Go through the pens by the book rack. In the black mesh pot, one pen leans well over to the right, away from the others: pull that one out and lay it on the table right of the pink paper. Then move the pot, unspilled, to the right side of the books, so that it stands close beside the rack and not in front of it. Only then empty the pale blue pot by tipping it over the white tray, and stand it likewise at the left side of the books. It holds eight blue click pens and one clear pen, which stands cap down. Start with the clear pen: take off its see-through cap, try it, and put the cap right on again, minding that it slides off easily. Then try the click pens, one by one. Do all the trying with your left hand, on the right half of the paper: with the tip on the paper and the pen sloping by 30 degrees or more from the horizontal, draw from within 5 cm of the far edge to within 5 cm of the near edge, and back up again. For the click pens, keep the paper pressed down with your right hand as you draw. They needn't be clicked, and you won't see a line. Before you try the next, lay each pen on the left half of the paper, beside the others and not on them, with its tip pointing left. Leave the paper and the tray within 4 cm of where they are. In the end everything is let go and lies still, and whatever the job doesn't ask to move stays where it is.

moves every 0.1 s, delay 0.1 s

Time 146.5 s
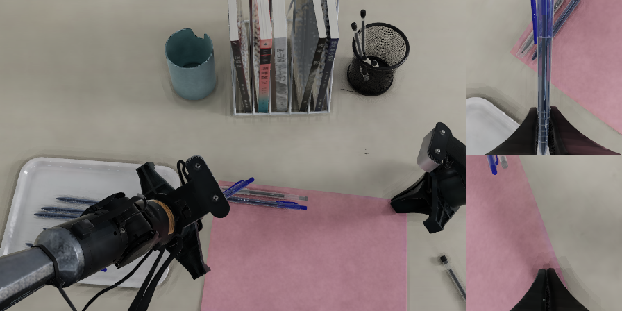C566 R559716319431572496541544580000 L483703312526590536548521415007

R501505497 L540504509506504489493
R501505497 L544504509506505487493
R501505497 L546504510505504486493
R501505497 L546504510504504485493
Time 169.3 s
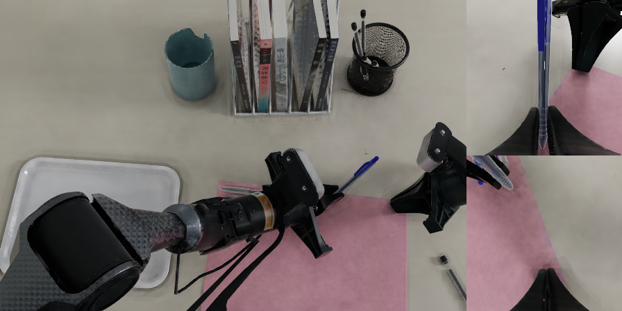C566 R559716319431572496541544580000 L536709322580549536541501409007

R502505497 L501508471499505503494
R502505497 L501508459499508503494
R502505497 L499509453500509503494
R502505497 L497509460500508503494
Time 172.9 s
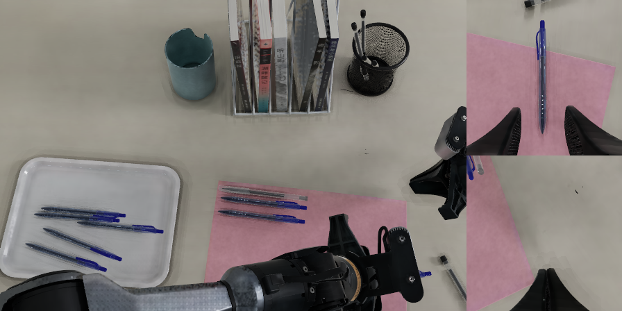C566 R566711325436576508548532582000 L543700287540590517513513402036

R499498499 L497498504492499513506
L498498504491500512505
L499497505491500511500
L497497503493500508500
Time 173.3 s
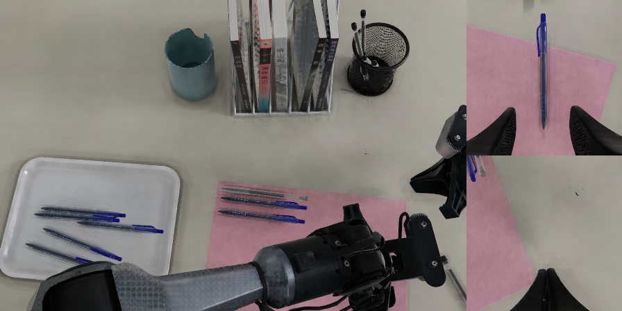C566 R566710325435576508548532582000 L544700288528595511513507401042

L497498501494500507500
L497498501494501506500
L497498500495501505500
L496499500497501503500
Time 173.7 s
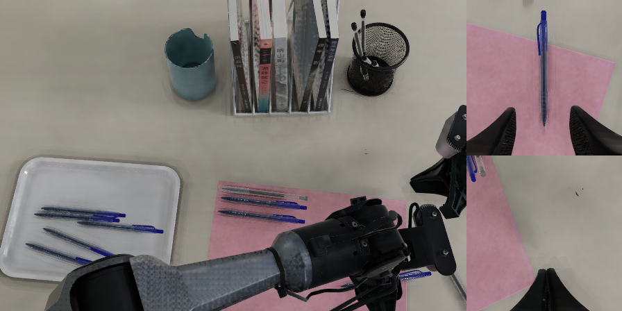C566 R566710325435576508548532582000 L544699289521598506513503401042

L496499500
L497499500
L497499500
L497499500
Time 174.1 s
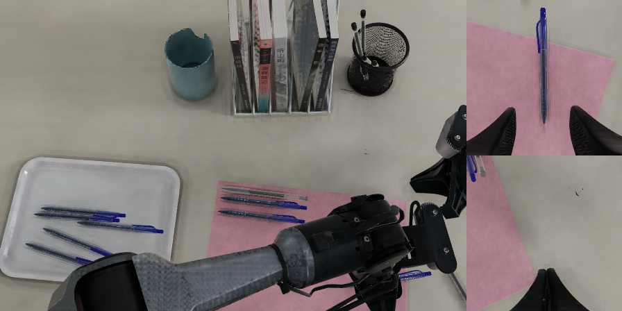C566 R566710325435576508548532582000 L544699289520598505512502401042

hold
hold
hold
hold
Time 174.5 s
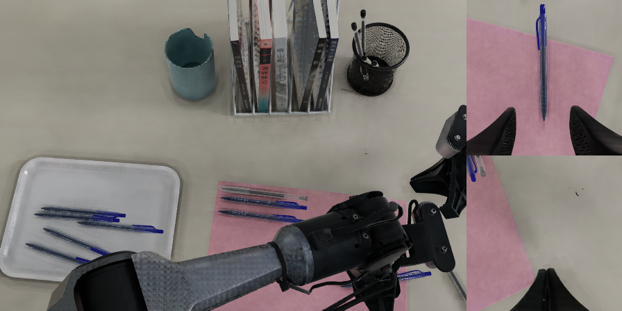C566 R566710325435576508548532582000 L543699289519598504512501401042

hold
L502503499500500501500
L503507498500500502500
L506516499500500504486
L507524500499500506486
L507532500499499508485
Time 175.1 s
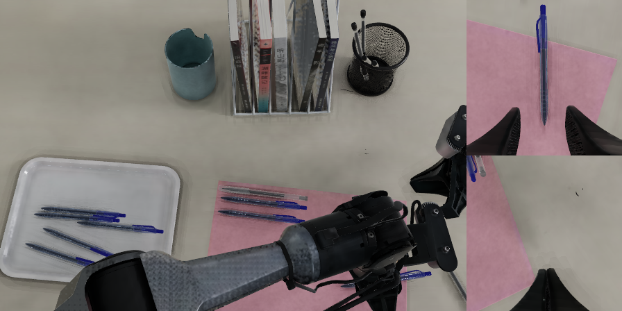C566 R566710325435576508548532582000 L545702290517598503512501401032

L506535499500499509491
L504534499501500507495
L503531499501500505500
L502522499
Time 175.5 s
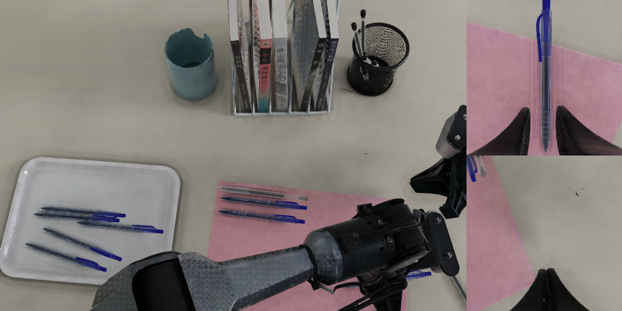C566 R566710325435576508548532582000 L546712290510599501513500401020

L502514499
L503506499
L504503499
L504503500
